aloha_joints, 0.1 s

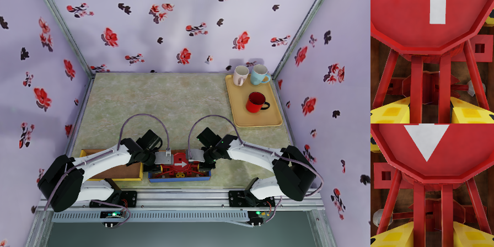R joints 47 79 41 -35 -16 -42, 147 -78 45, -2 39 -92, 100 3 -1, 29. L joints -44 72 35 -36 16 42, 142 105 41, 2 -40 -92, -100 -4 -1, 29. Camera -174 2 949, 51 -1 -86, -1 -100 1
[-0.762, 1.252, 0.613, -0.622, 0.279, 0.729, 0.31, 0.823, 1.377, 0.712, -0.615, -0.280, -0.733, 0.31]

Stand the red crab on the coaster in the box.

[-0.759, 1.273, 0.612, -0.597, 0.285, 0.724, 0.20, 0.820, 1.400, 0.714, -0.578, -0.297, -0.734, 0.20]
